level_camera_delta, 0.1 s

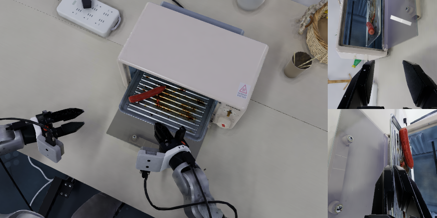R -15 729 204, -46 38 80, 19 -84 51, 4. L -201 724 224, 85 34 40, -17 90 -41, 40. Camera 822, 0 95 32, 100 0 0

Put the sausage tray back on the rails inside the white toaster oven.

R511492534504499501496 L500500500500500500499
